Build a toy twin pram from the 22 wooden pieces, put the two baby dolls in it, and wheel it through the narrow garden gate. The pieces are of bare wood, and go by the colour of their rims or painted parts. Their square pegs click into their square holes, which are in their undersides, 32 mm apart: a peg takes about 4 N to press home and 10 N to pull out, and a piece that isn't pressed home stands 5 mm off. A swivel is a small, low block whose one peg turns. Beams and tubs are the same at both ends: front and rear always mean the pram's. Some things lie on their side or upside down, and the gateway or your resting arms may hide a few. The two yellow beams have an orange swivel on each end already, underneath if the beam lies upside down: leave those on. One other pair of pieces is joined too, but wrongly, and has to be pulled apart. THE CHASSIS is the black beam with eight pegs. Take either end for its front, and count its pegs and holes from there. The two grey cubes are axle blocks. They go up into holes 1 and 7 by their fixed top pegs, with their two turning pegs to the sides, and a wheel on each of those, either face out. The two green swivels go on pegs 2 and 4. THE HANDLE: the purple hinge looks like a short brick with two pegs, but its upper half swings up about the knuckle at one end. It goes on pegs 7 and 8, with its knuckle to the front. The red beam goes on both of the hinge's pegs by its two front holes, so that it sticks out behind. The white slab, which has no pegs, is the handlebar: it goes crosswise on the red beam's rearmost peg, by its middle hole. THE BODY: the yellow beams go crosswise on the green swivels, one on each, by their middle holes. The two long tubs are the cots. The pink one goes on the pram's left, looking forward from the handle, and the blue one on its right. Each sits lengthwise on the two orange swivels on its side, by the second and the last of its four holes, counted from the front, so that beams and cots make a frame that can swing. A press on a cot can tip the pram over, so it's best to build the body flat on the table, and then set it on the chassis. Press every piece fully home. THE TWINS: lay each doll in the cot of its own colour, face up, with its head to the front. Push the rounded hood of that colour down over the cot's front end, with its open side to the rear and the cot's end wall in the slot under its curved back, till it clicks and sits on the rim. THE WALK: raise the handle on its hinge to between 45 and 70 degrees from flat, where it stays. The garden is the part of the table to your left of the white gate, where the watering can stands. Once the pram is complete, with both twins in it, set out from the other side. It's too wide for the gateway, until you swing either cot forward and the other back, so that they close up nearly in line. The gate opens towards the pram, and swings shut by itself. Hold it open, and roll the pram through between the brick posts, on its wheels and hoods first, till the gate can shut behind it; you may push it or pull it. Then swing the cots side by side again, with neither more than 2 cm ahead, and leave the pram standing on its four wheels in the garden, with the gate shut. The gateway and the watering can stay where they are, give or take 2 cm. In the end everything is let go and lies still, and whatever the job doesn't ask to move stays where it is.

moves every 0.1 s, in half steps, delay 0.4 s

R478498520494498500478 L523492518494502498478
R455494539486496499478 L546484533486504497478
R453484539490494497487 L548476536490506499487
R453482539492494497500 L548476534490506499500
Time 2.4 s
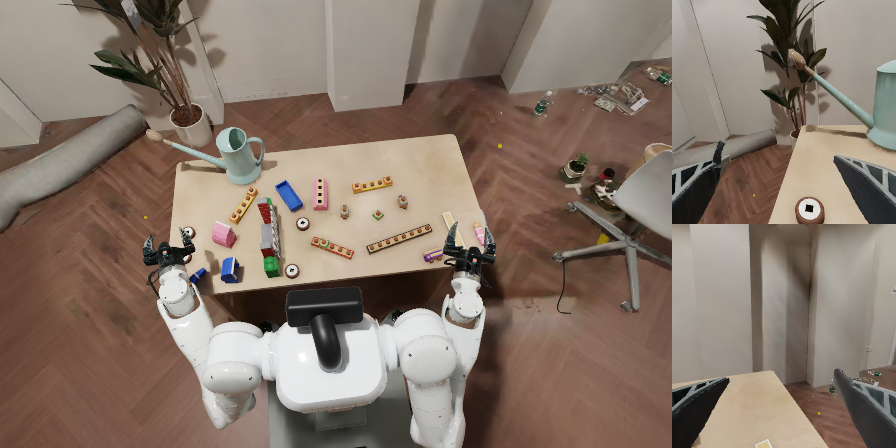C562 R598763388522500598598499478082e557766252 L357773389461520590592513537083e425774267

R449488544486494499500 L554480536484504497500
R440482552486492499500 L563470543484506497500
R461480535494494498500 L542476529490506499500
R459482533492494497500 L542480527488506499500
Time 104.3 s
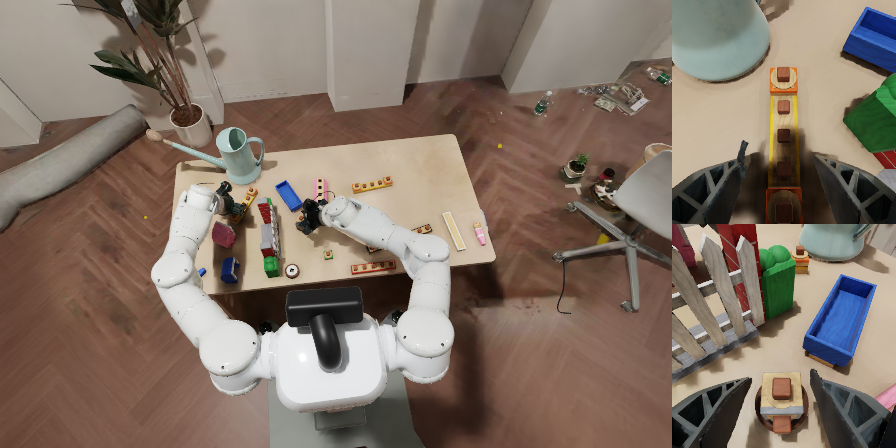C562 R460807421436570532545500589046e558740351 L400811436521586546591500458051e396727332

R488514423e516536471
R488514423e514538469
R486516423498498500500
R488516423498498500525
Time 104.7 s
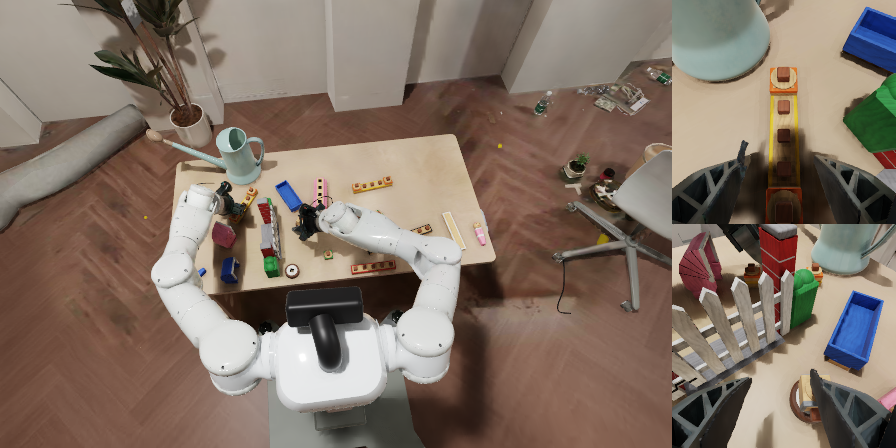C562 R459801410436569532545499590046e564740348 L400811436521586546591500458051e396727332

R488514421498498500525
R490516421496498500515
R487520425
R489522437
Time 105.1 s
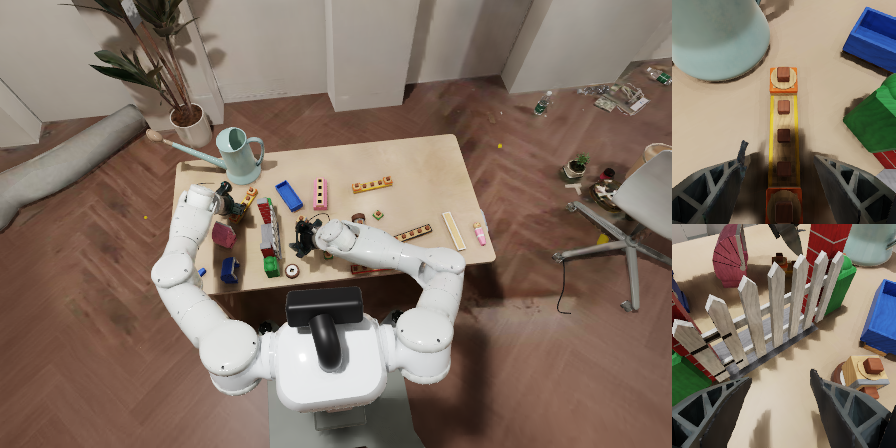C562 R456804394436570532544499590056e568747343 L400811436521586546591500458051e396727332

R492520445
R493514455500498500500
R494510469
R497514484
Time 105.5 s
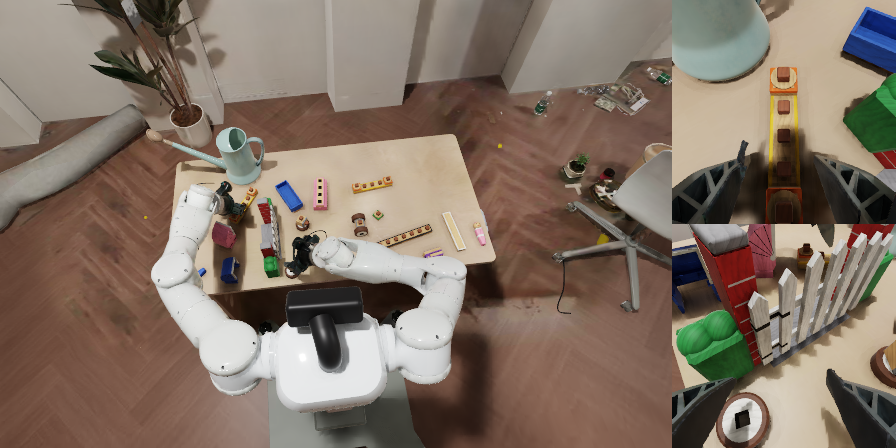C562 R454807381436570531544500590071e569751339 L400811436521586546591500458051e396727332

R498518494
R498520496
R498518496
R498516496
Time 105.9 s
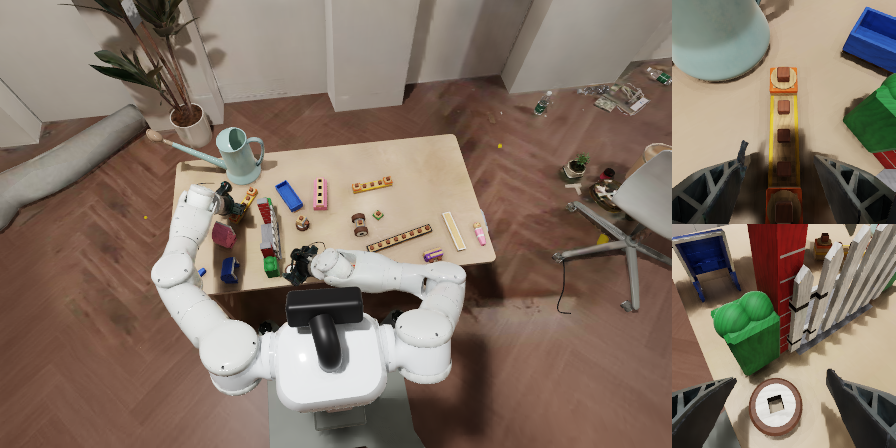C562 R453810375436570531543500590071e569753337 L400811436521586546591500458051e396727332

R498518496
R498518496
R498512496
R498506496
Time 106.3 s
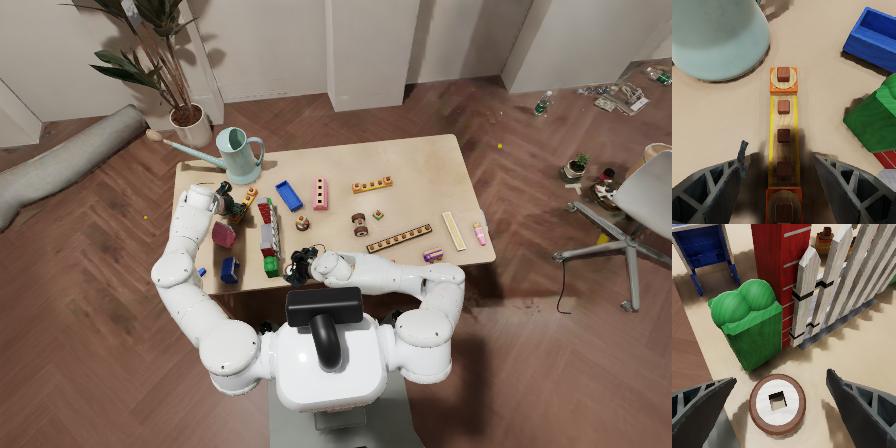C562 R453813375436570531543500590071e569754336 L400811436521586546591500458051e396727332

hold
hold
hold
hold
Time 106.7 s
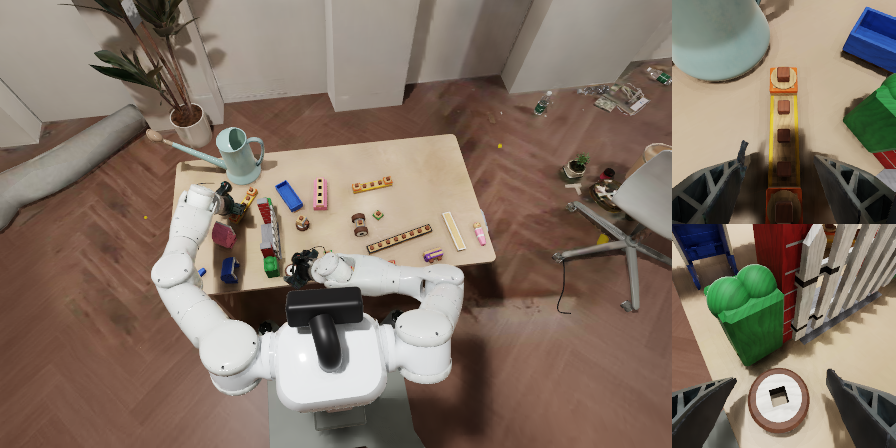C562 R453815375436570531543500590071e568754336 L400811436521586546591500458051e396727332

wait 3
R502510500498498498500
R502520502
R502520504
R500516500
R500514498
R500514498
R500516500
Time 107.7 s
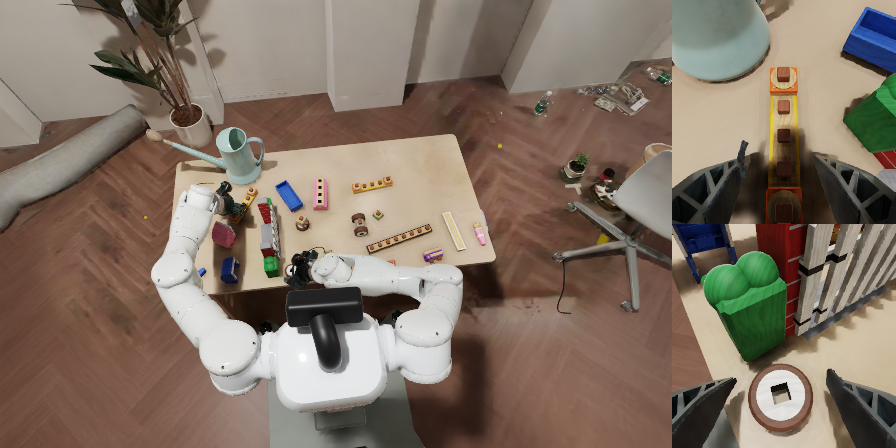C562 R453818374436571529542500591071e568754336 L400811436521586546591500458051e396727332

R500514500
R500508498500500500460
R498502498500500500460
R498500498500500500460
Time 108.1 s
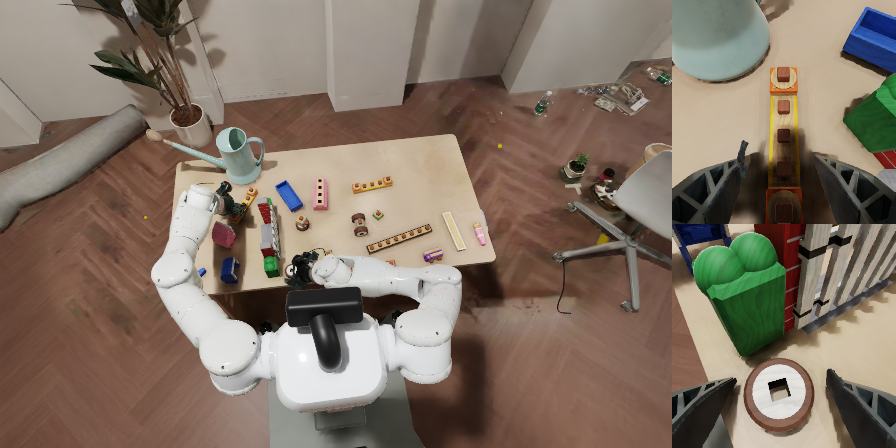C562 R453821375436571530542500591071e567755336 L400811436521586546591500458051e396727332

R500500500500500500460
R500500500500500500460
R500500500500500500460
hold
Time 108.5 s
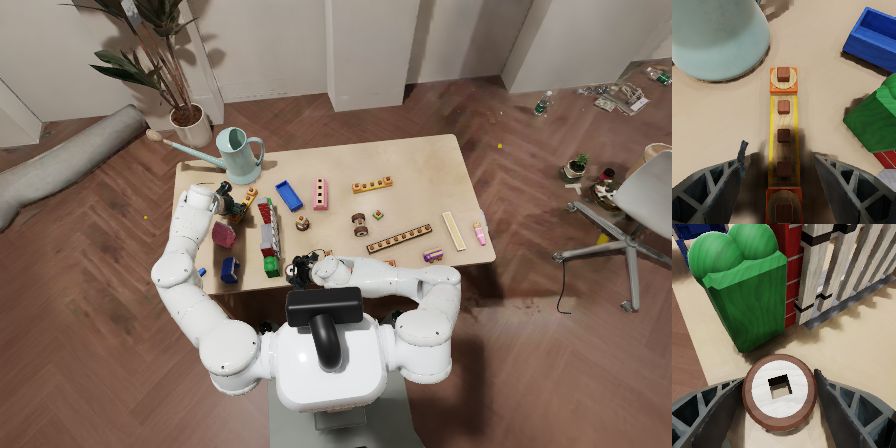C562 R453822374436571530542500591051e567755336 L400811436521586546591500458051e396727332

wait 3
R504466504500504500490
R508432507500508500490
R532418532500512502490
R558430556500514500490
R567448565502516498490
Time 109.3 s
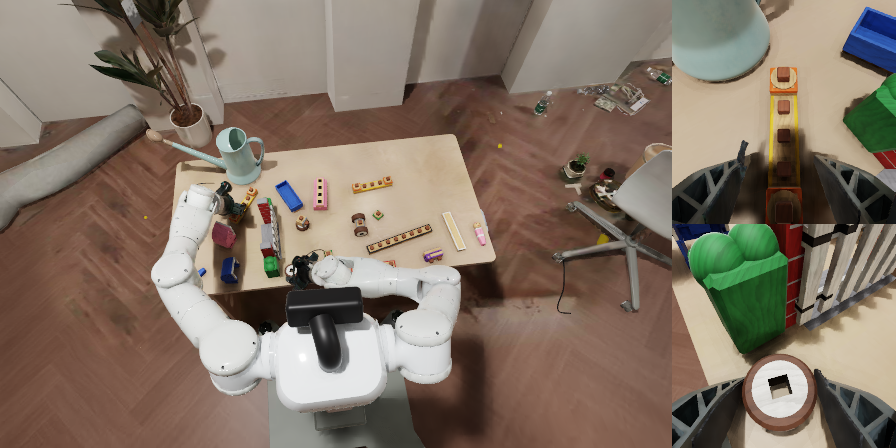C562 R454821374437572530543500590051e568755336 L400811436521586546591500458051e396727332

R556456554502512500490
R553462546502510500490
R534474531502508500490
R534474531502508500490
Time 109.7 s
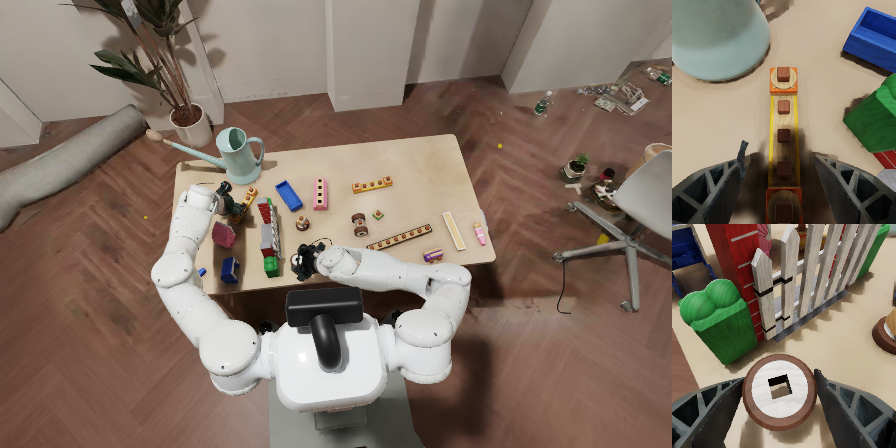C562 R462807383440572535551500586051e574751336 L400811436521586546591500458051e396727332

R542470535500508500490
R553462548500512500490
R532474530500508500490
R524480534502506500490
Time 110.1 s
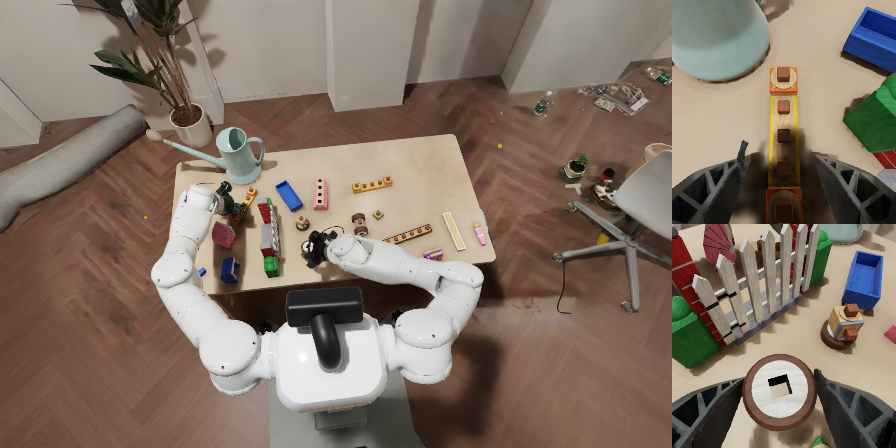C562 R470802389442572539556500583051e579747335 L400811436521586546591500458051e396727332

R521482538502508500490
R527480546502510500490
R521484538500508500490
R506496529
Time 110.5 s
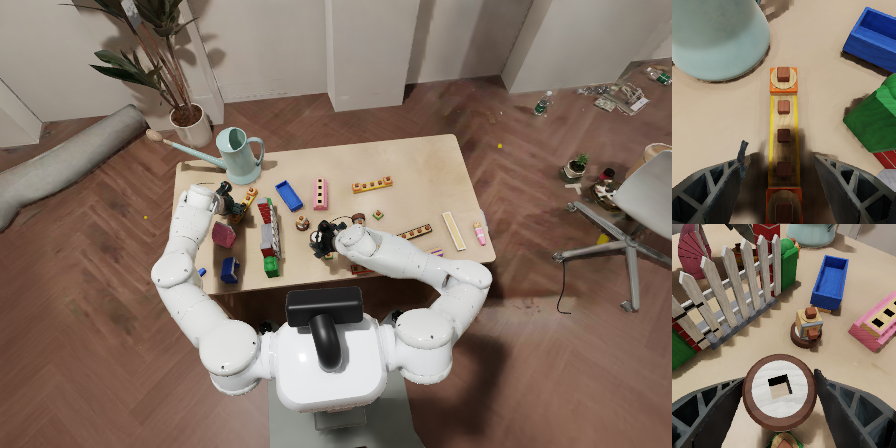C562 R477797396444572542561500579051e582745335 L400811436521586546591500458051e396727332

R493504520e489490515
R485506513e489492517
R487504513502502500490
R487504511
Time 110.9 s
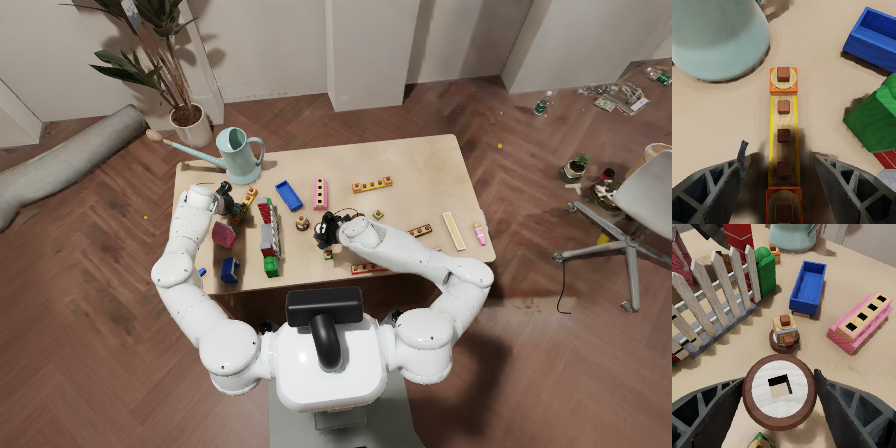C562 R481795404447572546565500576051e582743336 L400811436521586546591500458051e396727332

R487506507
R489506509
R491504507
R494500506
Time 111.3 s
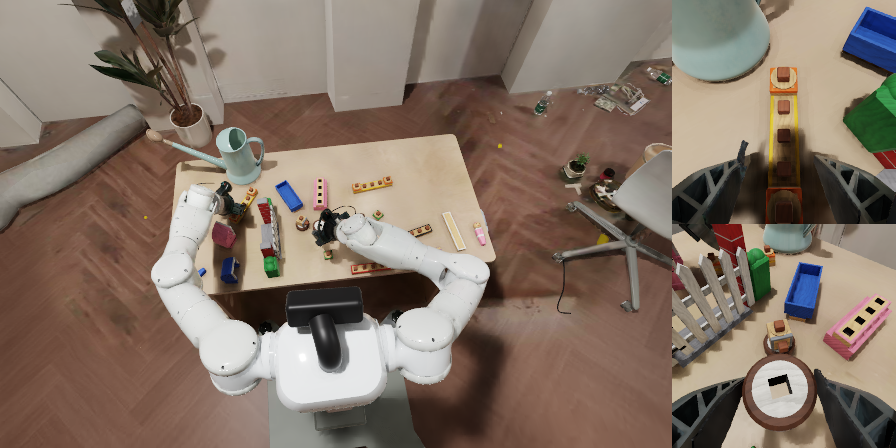C562 R478796406447571546566500575051e580743338 L400811436521586546591500458051e396727332

hold
hold
hold
hold
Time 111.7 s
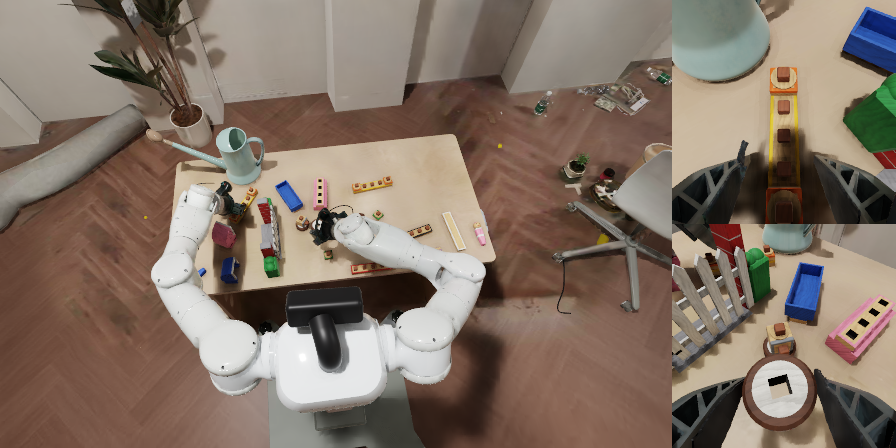C562 R477798407447571546566500575051e578744339 L400811436521586546591500458051e396727332

R496500504
R491502507
R491502507
R489502507
R489504509
R489504507
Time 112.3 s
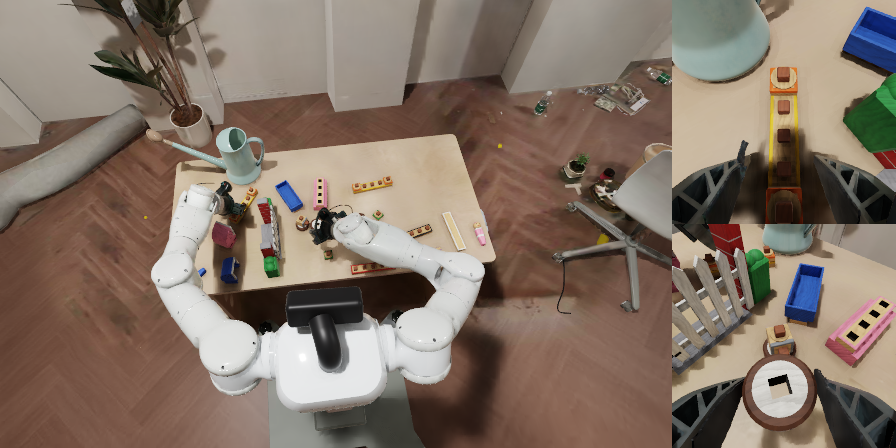C562 R476798408447571546566500575051e577744339 L400811436521586546591500458051e396727332

R491502507
R489502509
R491502509e491490511
R489504507e491490511
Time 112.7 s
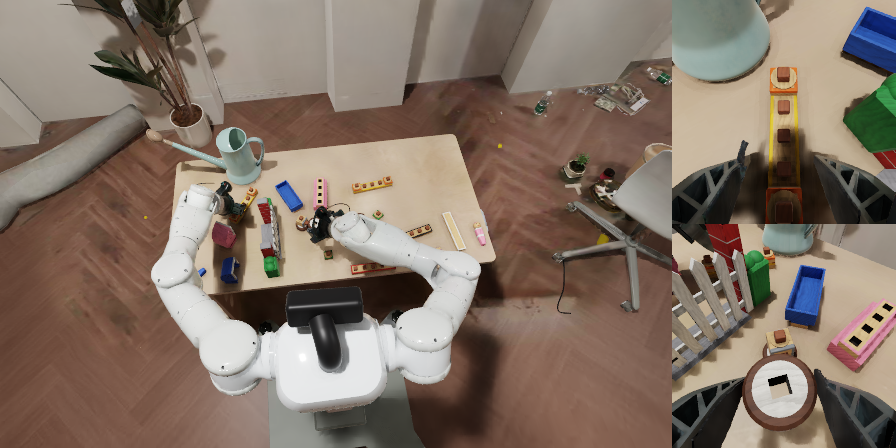C562 R474798409447571546566500575051e575744341 L400811436521586546591500458051e396727332

R491502509
R491502507
R489502507
R489504509
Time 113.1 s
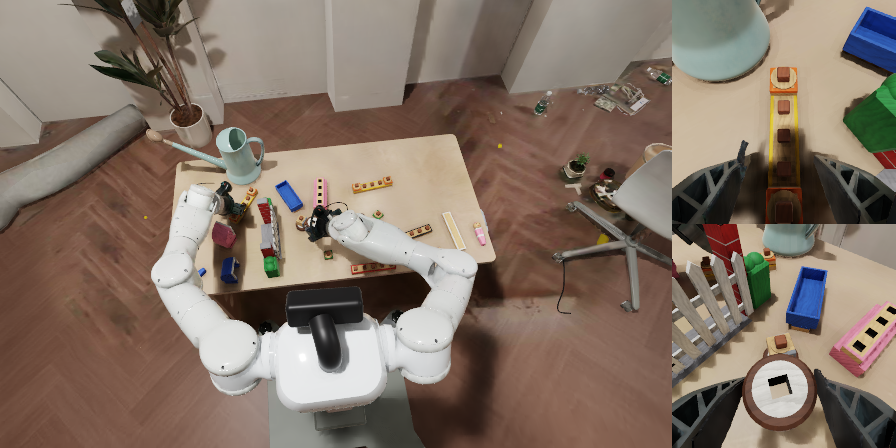C562 R473799411447571546566500575051e573744342 L400811436521586546591500458051e396727332

R489502507
R491502507
R489504509
R491504509
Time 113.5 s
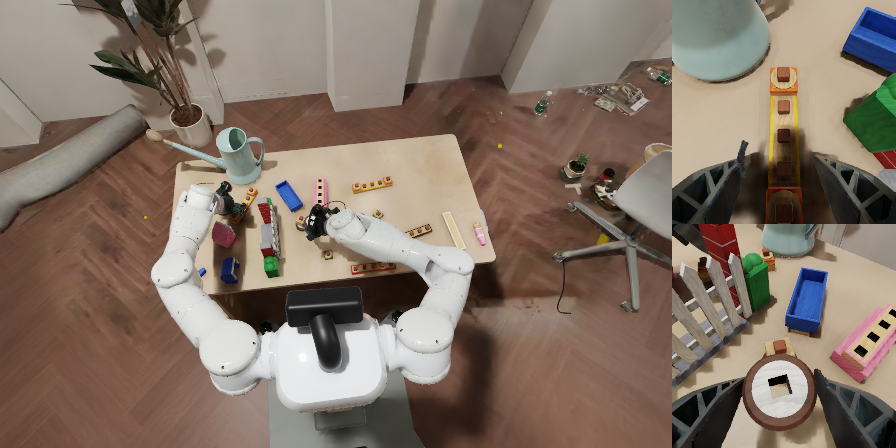C562 R471800413447571546566500575051e571743344 L400811436521586546591500458051e396727332

R489502507
R489502507
R489502507
R491504509
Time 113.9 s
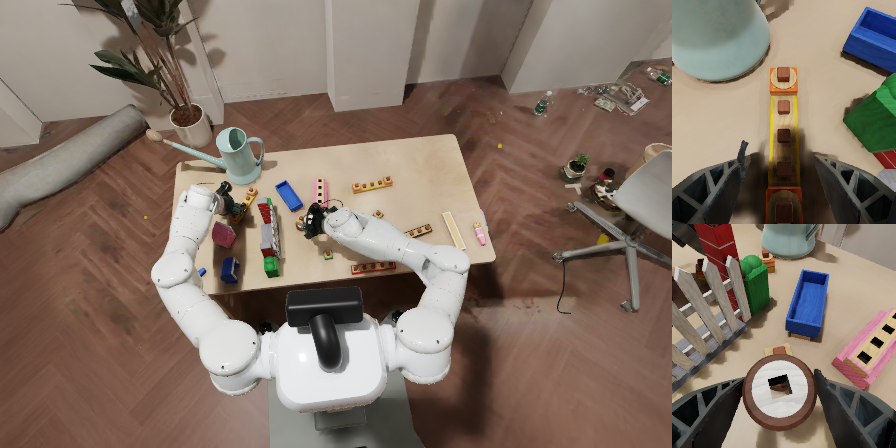C562 R469801414447571546566500575051e569743345 L400811436521586546591500458051e396727332

R489504509
R491502507
R489502507
R489504509
